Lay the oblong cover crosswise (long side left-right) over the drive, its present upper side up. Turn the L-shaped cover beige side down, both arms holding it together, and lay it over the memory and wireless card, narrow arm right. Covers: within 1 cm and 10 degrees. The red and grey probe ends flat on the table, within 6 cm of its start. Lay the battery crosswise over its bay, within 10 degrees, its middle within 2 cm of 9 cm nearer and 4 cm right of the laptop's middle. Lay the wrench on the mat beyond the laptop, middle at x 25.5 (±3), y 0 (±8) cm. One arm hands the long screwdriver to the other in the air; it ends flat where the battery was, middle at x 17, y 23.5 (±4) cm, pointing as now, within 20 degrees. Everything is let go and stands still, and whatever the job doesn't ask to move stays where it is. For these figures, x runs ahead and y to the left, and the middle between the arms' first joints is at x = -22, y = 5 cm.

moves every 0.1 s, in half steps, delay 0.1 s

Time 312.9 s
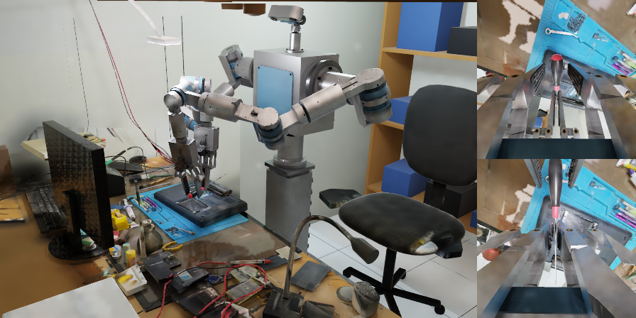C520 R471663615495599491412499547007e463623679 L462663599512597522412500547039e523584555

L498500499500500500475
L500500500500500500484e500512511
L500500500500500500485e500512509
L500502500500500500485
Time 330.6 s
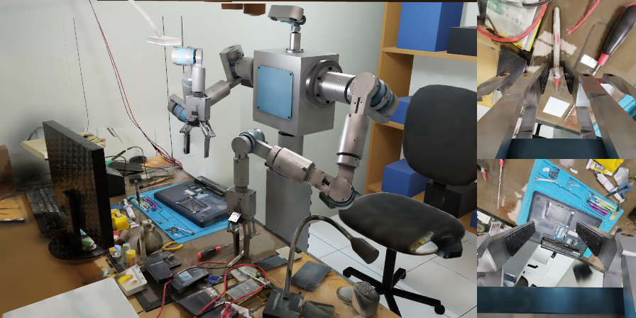C520 R463639631495599491412499547075e454614678 L504693550501600499415501553027e571625523

L501458503
L504466495500500500536
L509480489500500500536
L506490492500500500524
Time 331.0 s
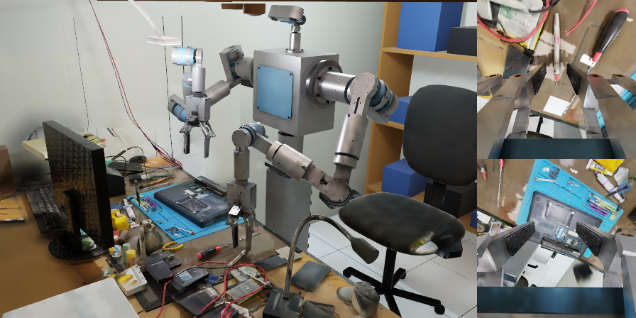C520 R463639631495599491412499547075e454614678 L504687550501600499415501553048e570626524

L502498496500500500507
hold
hold
hold
L504502491499506502500e509498495
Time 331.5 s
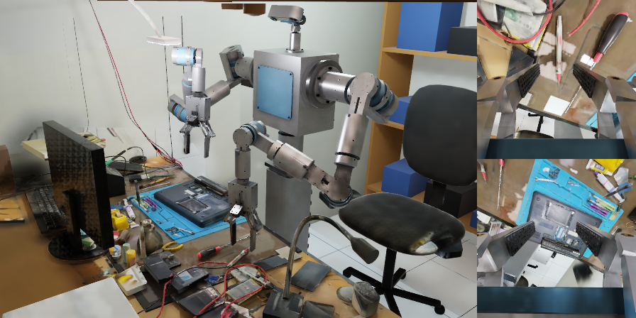C520 R463639631495599491412499547075e454614678 L505686549501600499415501553062e571625523

L516514474499520502500e529486469
L535526457497536501500e554468443
L551530446497544501500e571454431
L558528445500544500500e576446434
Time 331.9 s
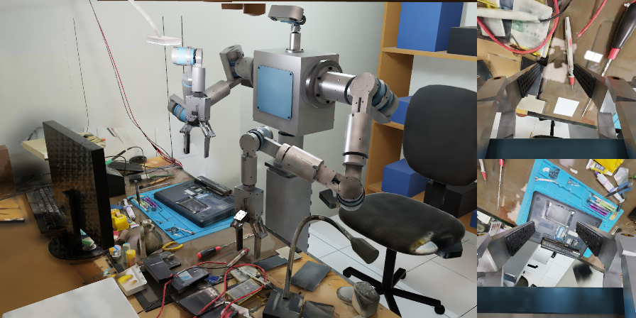C520 R463639631495599491412499547075e454614678 L510690543500600498428501569062e578621516

L556522455501536498500e565450448
L537512471501522498500e543466469
L514504489500508500500e516488490
L503500497
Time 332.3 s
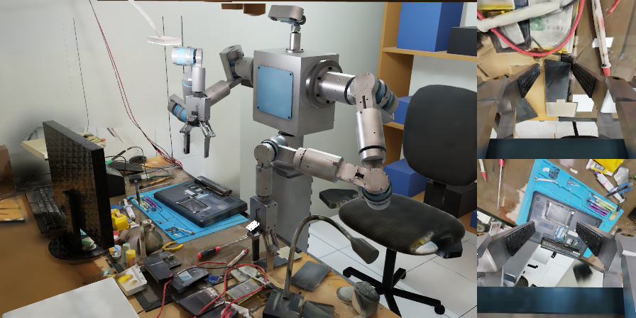C520 R463639631495599491412499547075e454614678 L520694535500600499446501584062e590612506

hold
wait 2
L499502497
L498504499
L500504500e502532521
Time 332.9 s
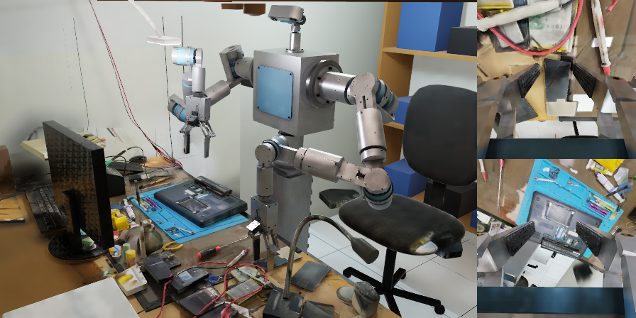C520 R463639631495599491412499547075e454614678 L520694535500600499446501584062e590612506

L500504500500502500500e504540524
L501508503
L502506501
L500504500
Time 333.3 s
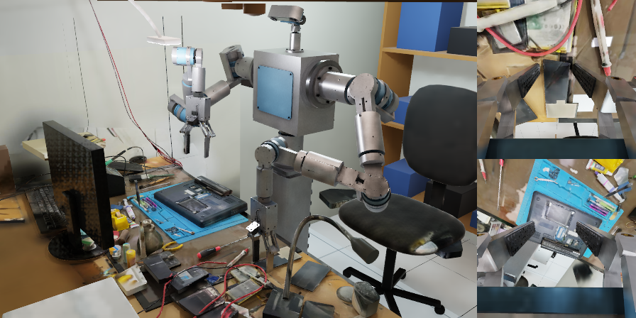C520 R463639631495599491412499547075e454614678 L520695536500600499447500585062e591617509

L500504500e502524516
L500504500e503528519
L500500500
L500500500
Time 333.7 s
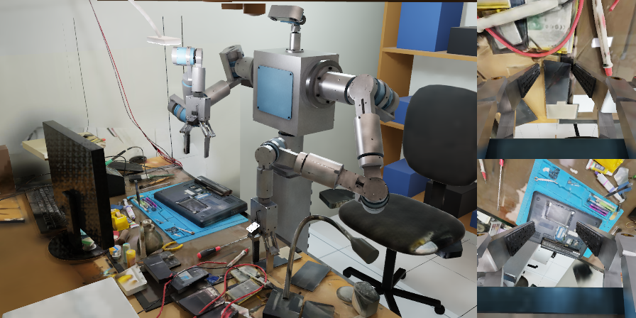C520 R463639631495599491412499547075e454614678 L520695535500600499447501585062e591620511

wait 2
L500500500500500500494
L500502500500500500494
L500502500500500500488
L500500500500500500488
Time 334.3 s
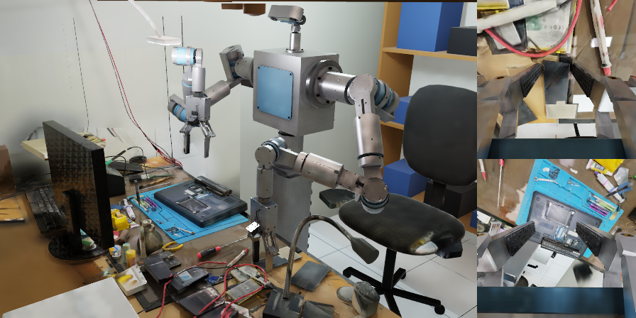C520 R463639631495599491412499547075e454614678 L519695536499600500447500585058e591620511

L499500502500500500488
L501500503500500500488e499508506
L500498500500500500494
L500500500500500500488
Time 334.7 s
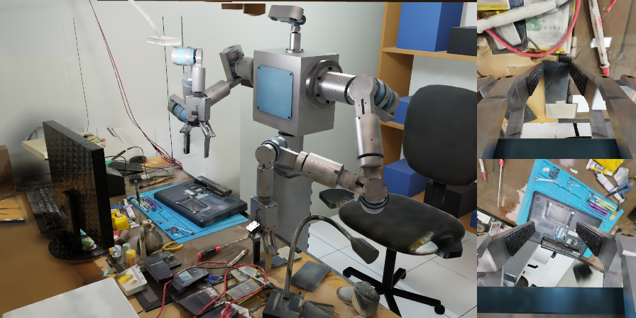C520 R463639631495599491412499547075e454614678 L519695536499600499447500585050e591621512

L500500500500500500494
L501500498500500500494
L500500500500500500494
L500500500500500500504
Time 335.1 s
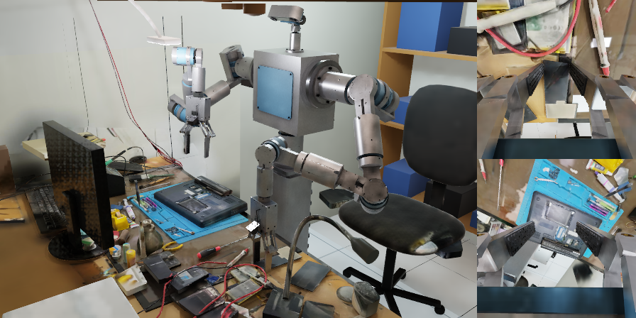C520 R463639631495599491412499547075e454614678 L519695536499600500447500585050e591621512

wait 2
L500476500
L500452500
L483448514514492502500
L466452526529486504500
L460452530533484504500
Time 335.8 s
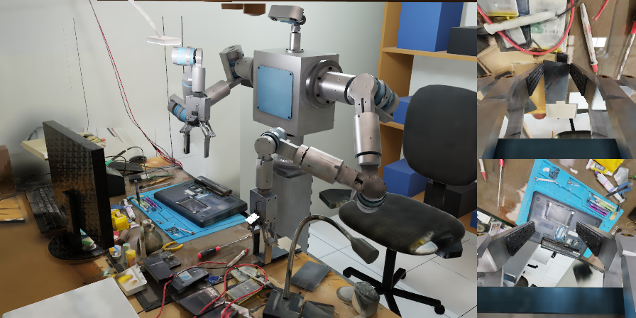C520 R463639631495599491412499547075e454614678 L518686537499600506444494582050e589619511

L460450530533484504500
L477470518518492504500
L495492506
hold
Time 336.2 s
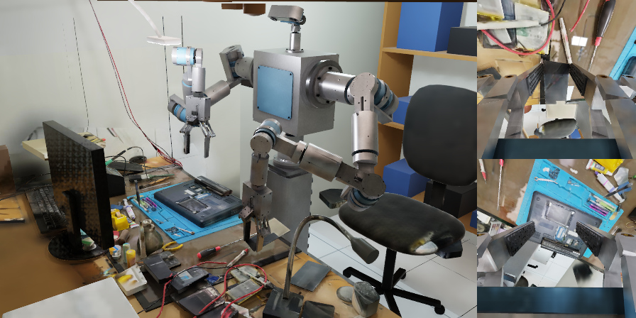C520 R463639631495599491412499547075e454614678 L512679541495597523437479575050e588617510

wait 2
R505502498499498497500e501504503
R520510494497490488500e504512506
R539518487493478477500e509524513
R559520481489470466500e514534517
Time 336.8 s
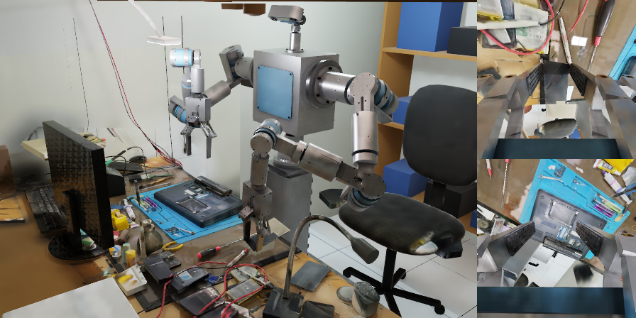C520 R466641630502599490409506541075e455616679 L512679541495597523437479575050e588617510

R575518475483464459500e518540523
R588508472474460451500e522548530
R595494470466460445500e530554536
R590472466455466440500e534556542
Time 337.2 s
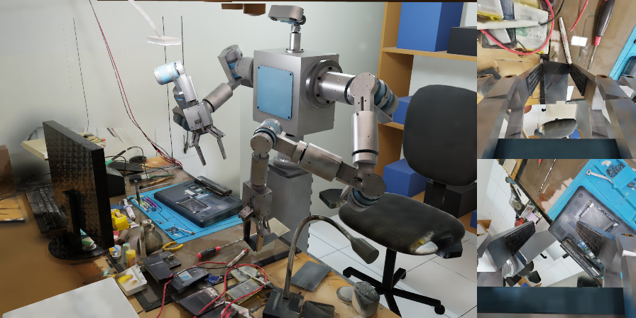C520 R483643624538590479409541510075e459625685 L512679541495597523437479575050e588617510

R578448467445472438500e538558548
R555426470439482437500e541556549
R522410471433494439500e544554553
R485404480432506443500e547550556
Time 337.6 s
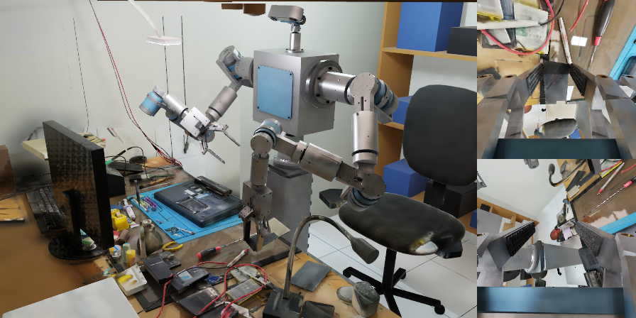C520 R497630616577548459438571467075e468637695 L512679541495597523437479575050e588617510

R445400490433520445500e549546557
R410410501436532451500e549540557
R383428515443538457500e548534555
R368444530451542462500e543528550
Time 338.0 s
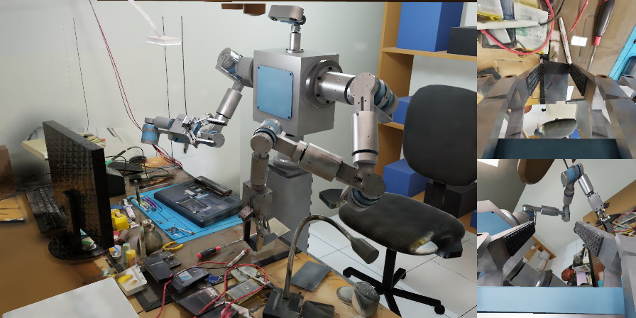C520 R484610615576490436457566438075e478646706 L512679541495597523437479575050e588617510

R363466541459546468500e541524549
R373484548468544474500e537518543
R391496547478538481500e531514534
R418500540484528486500e522508525
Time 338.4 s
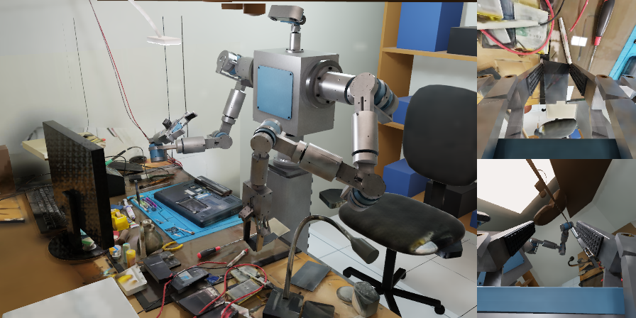C520 R456603623546455424449557436075e486651716 L512679541495597523437479575050e588617510

R454502523493516492500e511504514
R482502510497506497500e504502506
R497502503
hold
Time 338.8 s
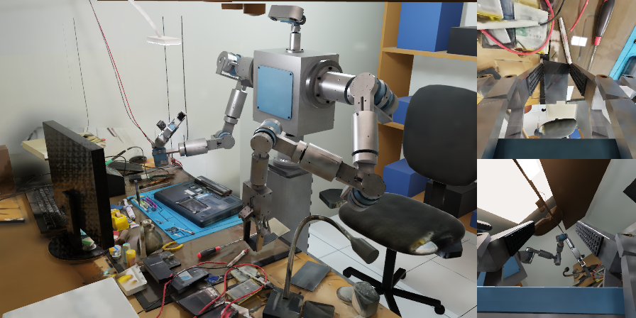C520 R447603628536449422445556438075e488652719 L512679541495597523437479575050e587617510

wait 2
L481494513504496502500e488498503
L433476551517490506500e461496509
L377446598534482511500e430488514
L332410634548474515500e409478522
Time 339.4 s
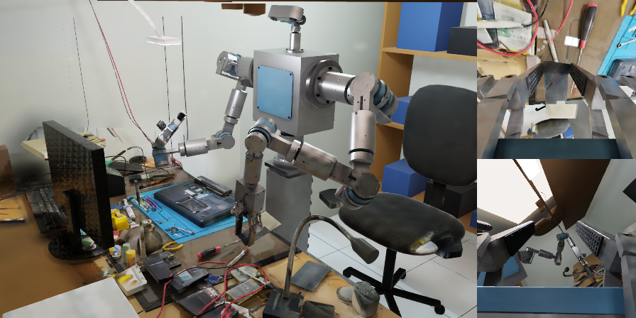C520 R447603628536449422445556438075e488652719 L502675550491594532434470569050e581616512

L309372659557472515500e392466530
L309338664560474512500e387454537
L324320655560476508500e391444541
L355326636554478502500e407444541
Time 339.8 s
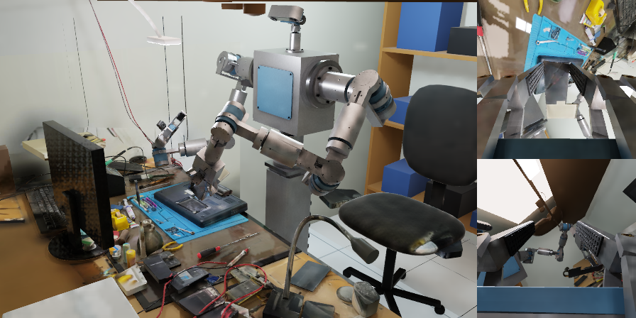C520 R447603628536449422445556438075e489652719 L462647583472571564426441534050e560609518

L393356605541484501500e429452536
L437410561524492500500e459468523
L478464525509498500500e482486510
L498492505
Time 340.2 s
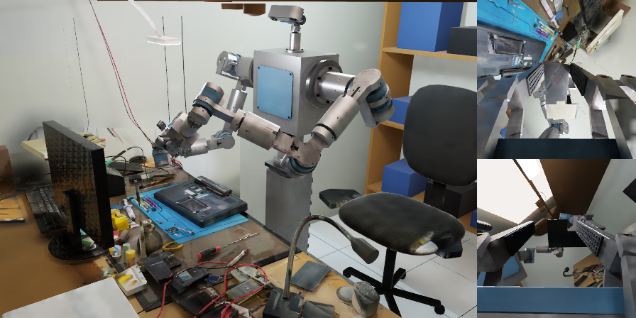C520 R447603628536449422445556438075e489652719 L442622601465553577425435510050e547600524

hold
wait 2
R510490478e505498489
R528470443499502502500e518496469
R533464438e521494463
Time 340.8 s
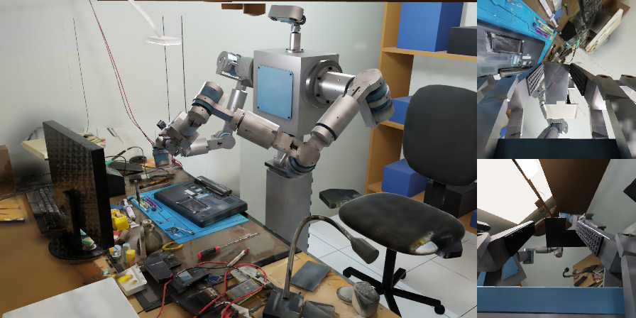C520 R448601624535449422445556438075e489652718 L442621602465552577425435509050e546600525

R518482471e509496480
R505496494
hold
hold
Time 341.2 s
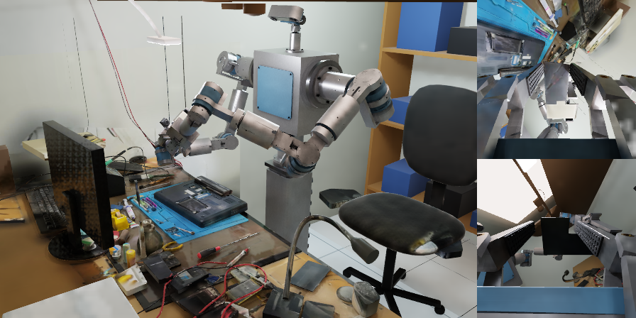C520 R452598618535449422444555438075e492651714 L442621602465552577425435509050e546600525

hold
R500500500499500502460
R500500500499500502460
R500500500500500500460
R500500500500500500460
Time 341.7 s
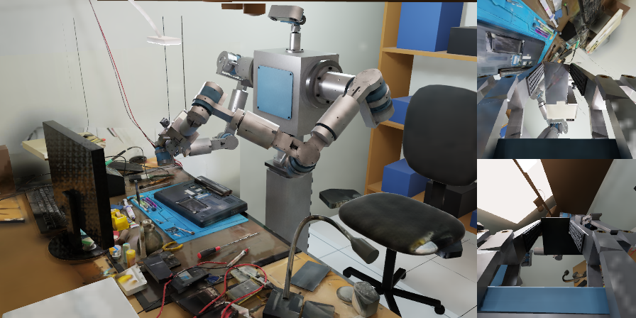C520 R452598618536448422444555438051e492651714 L442621602465552577425435509050e546600525

R500500500500500500460
R500500500500500500460
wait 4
R502490495513500506490 L498496505513500506500
R502480490524500511490 L496490509524500511500
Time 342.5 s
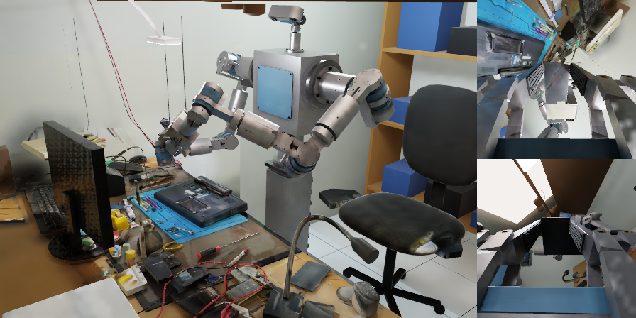C520 R452597618536450421444556439051e491651714 L442621602464551578425434508050e547601525

R501486492516500509490 L498496505516500507500
R503486493517500510490 L497494507518500508500
R505482489526500512490 L495488511526500512500
R503488493516502509490 L499492508517500506500
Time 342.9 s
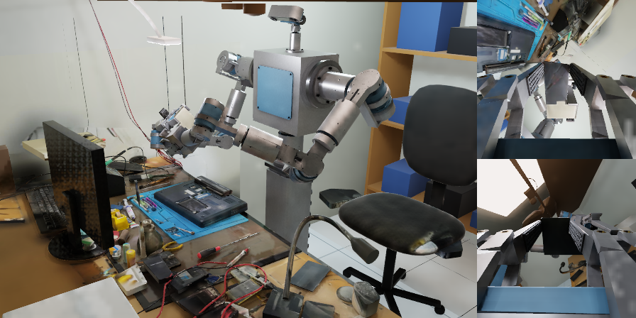C520 R453594616539466415440561448051e486651717 L441619604461535585430429498050e550609527

R501488492517502510490 L499492508519500506500
R506482487527500512490 L494486513527500512500
R506478487528500515490 L493484515531500514500
R504478486528500515490 L494484513530500511500
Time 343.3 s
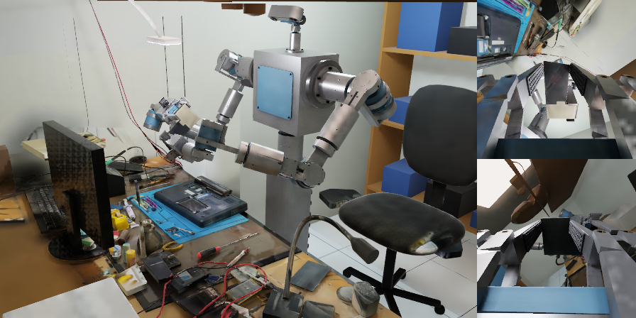C520 R454590614541485410435564459051e475649718 L440617606459517590436425485050e552617532

R504482486530500516490 L495482515530500511500
R504480486529500518490 L495480515529500513500
R506484487528500515490 L495480515529500513500
R504480486528500515490 L496478514531500514500
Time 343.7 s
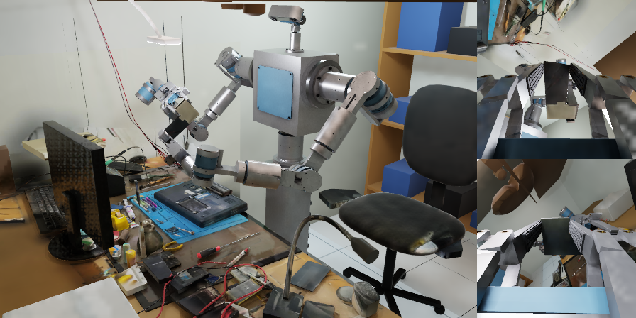C520 R455587611541510409428565474051e457640716 L438612609458492591443424467050e551624541

R503482488527500517490 L495478515532500512500
R505484489527500517490 L495476515530500511500
R503490493516500509490 L498486510516502507500e484492515
R501494498 L498496504e493492497
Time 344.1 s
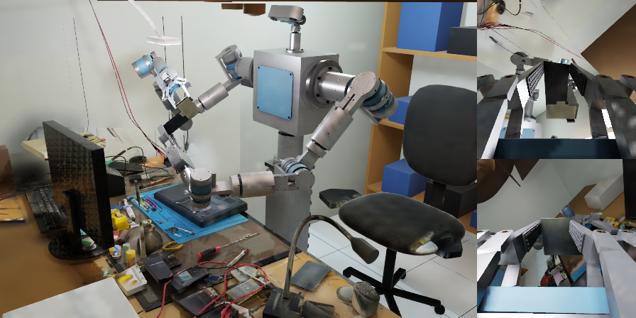C520 R456584608539532414422562488051e442626709 L438608612460469586450428452050e548626549

hold
hold
L502500501501500498521
L502498501501500498521
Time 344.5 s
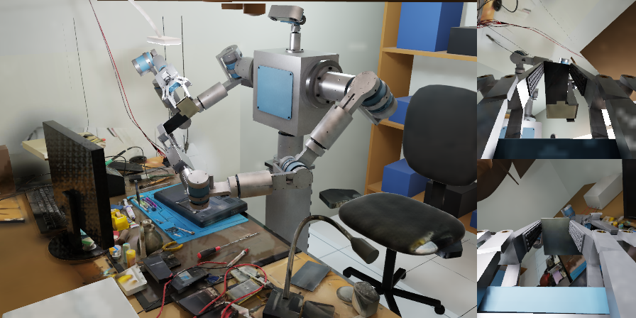C520 R456584608539533414422561488051e441625708 L438607612461468586451428451052e547625549

L500500500499500502515
hold
L510480478
L520462456e528504458
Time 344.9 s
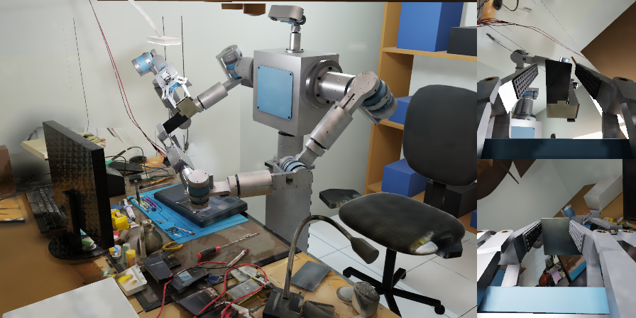C520 R456584608539533414421560488051e441625708 L438606612462468587450428452069e548625548

L521458448500498500460e529498451
L521460448500500500460
L512476473499500502460
L503494493500500500463
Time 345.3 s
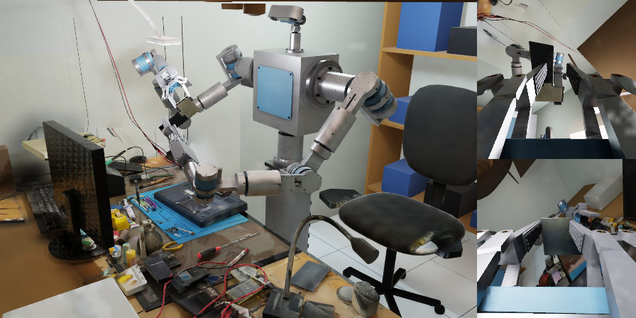C520 R456584608539533414421560488051e441625708 L442598602462468587450428451030e552625541

L501500498500500500479
hold
hold
hold
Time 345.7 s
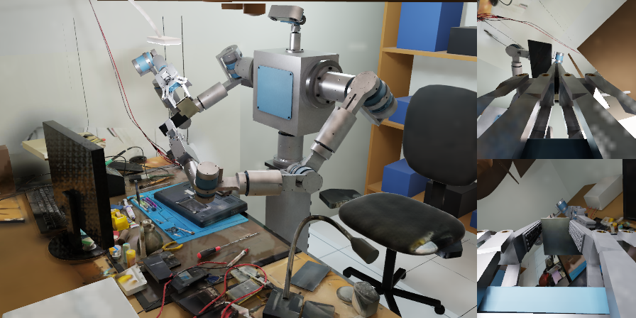C520 R456584608539533414421560488051e441625708 L443598602462468587450428452000e552624540

L508506506494502504500e501498498
L529528522478508514500e498494495
L560558536460516526500e493486490
L586588537447524535500e491480485
L606616522437534542500e489474482
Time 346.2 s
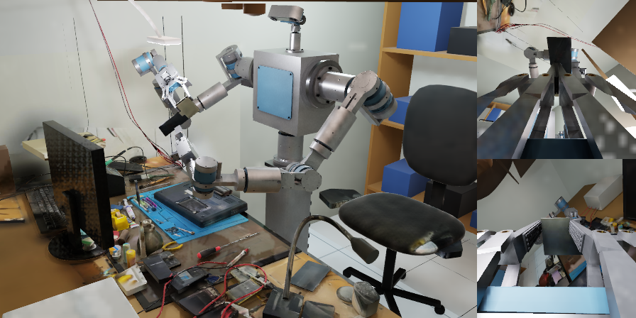C520 R456584608539533414421560488051e441625708 L452607607473483595459413473000e551622539

L621634494430542543500e487470481
L627638457432548539500e487468481
L626632421436552535500e487466481
L621614392440554526500e487466481
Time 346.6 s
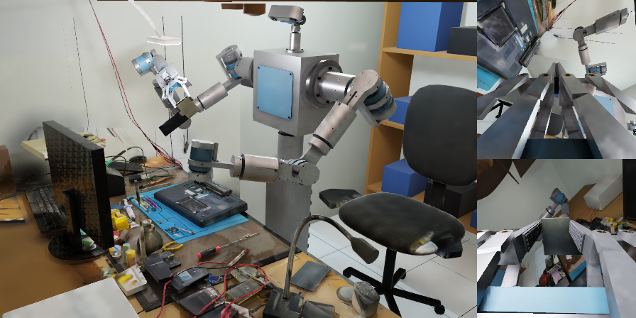C520 R456584608539533414421560488051e441625708 L479636602505529596491405530000e548616535

L606584381449550516500e488468483
L590556385460542510500e491474487
L564530406472532505500e495480491
L536514444482518501500e496488494
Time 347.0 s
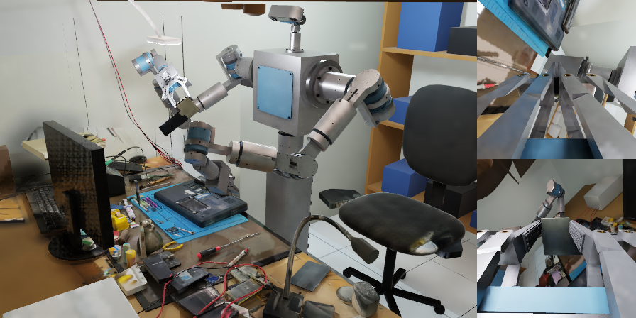C520 R456584608539533414421560488051e441625708 L501652578530561573518421559000e546610532

L514504480494506499500e501498498
L502500495
L500500500
hold
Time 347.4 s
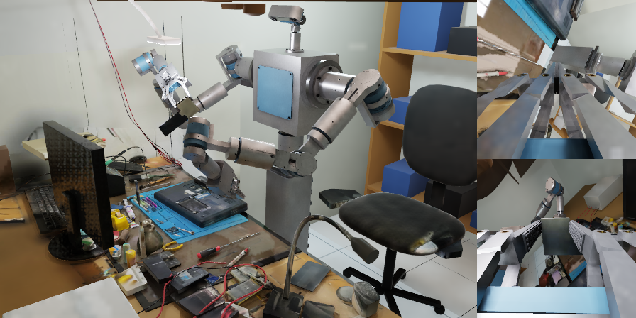C520 R456584608539533414421560488051e441625708 L504653573534565568521424562000e546608532

hold
L511514494495502498500e504506500
L544552480483510488500e509518504
L585592462469520477500e512534512
L619614442455530469500e519548517
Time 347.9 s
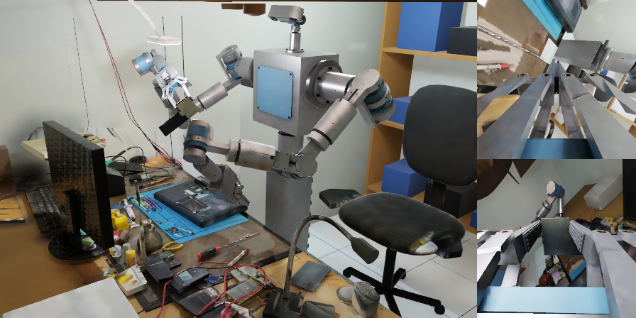C520 R456584608539533414421560488051e441625708 L510661570541569560520429568000e547611533

L639614425448538465500e522554523
L644598414444544464500e529562528
L636574412444548464500e529560533
L615550420449548468500e533560535
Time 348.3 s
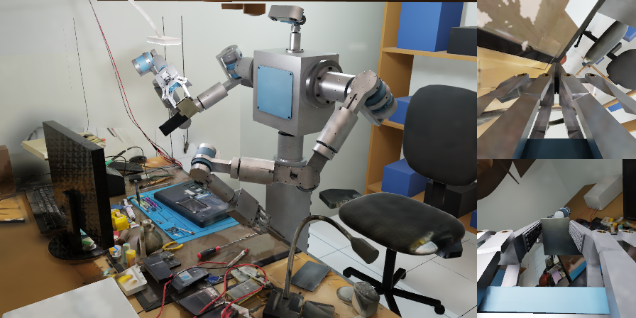C520 R456584608539533414421560488051e441625708 L540683553571569514528454585000e552622538

L590530431454548475500e533554533
L564516450464542482500e532546530
L541506468473532488500e526534525
L523502484485518495500e516520514
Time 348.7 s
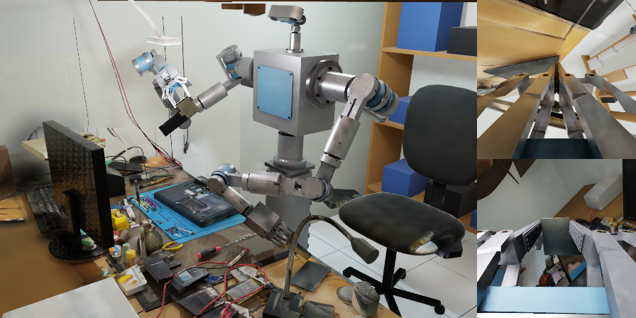C520 R456584608539533414421560488051e441625708 L557689539579553469550475583000e557633544

L507500494495508498500e506508505
hold
hold
hold
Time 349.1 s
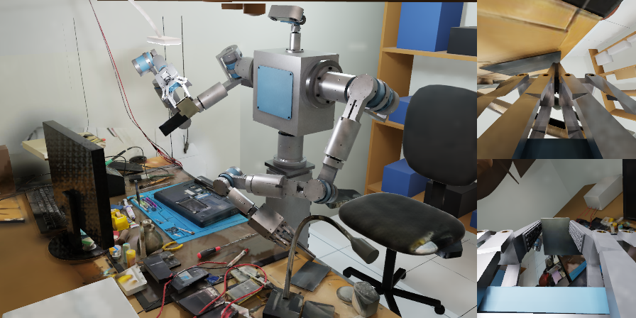C520 R456584608539533414421560488051e441625708 L559689538578550462554478581000e559635546

hold
R504522495507500499490e501502498
R514578489525502498490e506506496
R526646490547506497490e512512492
R537702501565510497490e518516490
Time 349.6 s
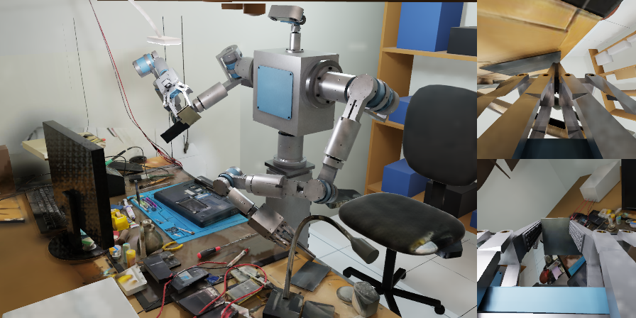C520 R458596607537544418422563498051e442626708 L559689538578550462554478581000e559635546

R537736525577516500490e522520490
R530742560583522507490e525520489
R519728590584526514490e523520488
R506700608579526520490e522518490
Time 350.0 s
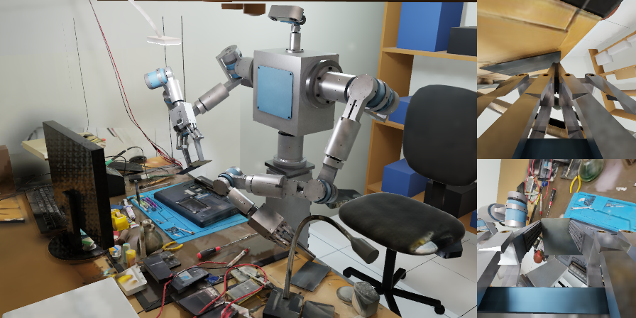C520 R464646616526584452425549545051e446630706 L559689538578550462554478581000e559635546

R495658614567526526490e521516492
R489618607556524527490e518514495
R484576583540520523490e513510495
R490538550522510514490e508506497
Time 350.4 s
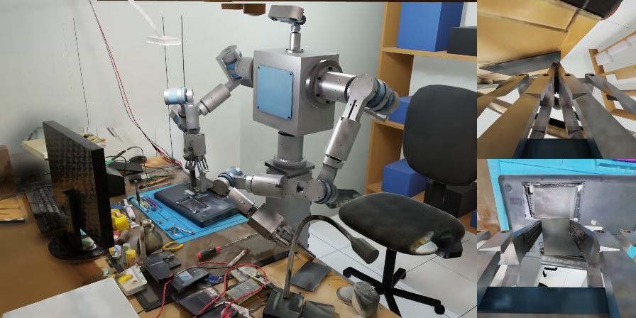C520 R463677638504600494432507573051e450633705 L559689538578550462554478581000e559635546

R498512519506502505490e503502499
hold
hold
hold
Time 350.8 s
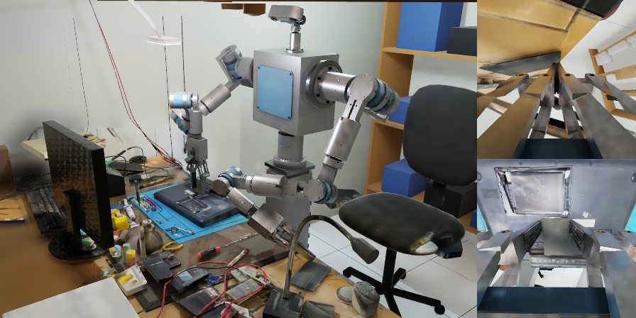C520 R462680643500600500434500575051e451634705 L559689538578550462554478581000e559635546

hold
R499510502e503504503
R501530507e506512516
R503532508e507514519
R502516505e503506508
hold
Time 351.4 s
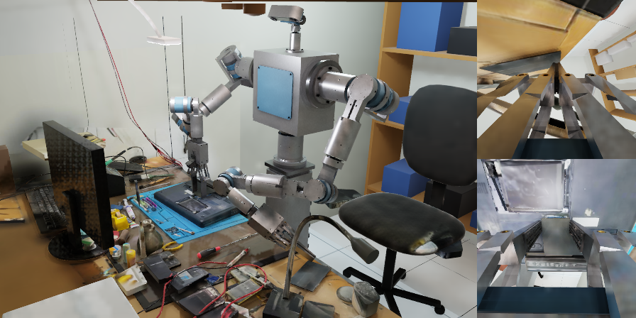C520 R462685644500600500434500575051e452636707 L559689538578550462554478581000e559635546

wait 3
R501502498
R501504498
R501504498
hold
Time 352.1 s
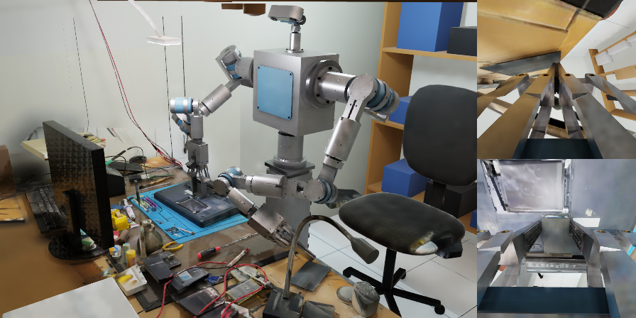C520 R463685644500600500434500575051e452636708 L559689538578550462554478581000e559635546

R500502500
R500504500
R501506498
R500506500
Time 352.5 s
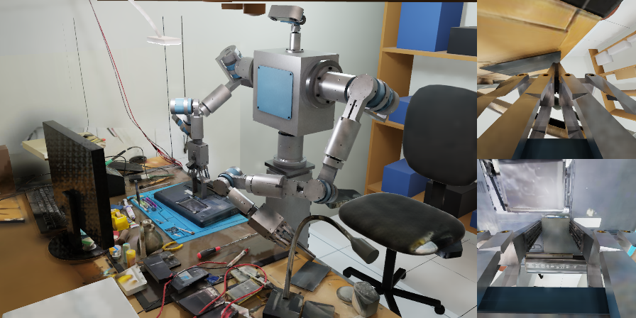C520 R463686644500600500434500575051e453636708 L559689538578550462554478581000e559635546

R500500500
hold
R500500500
R499498502
R501496503
hold
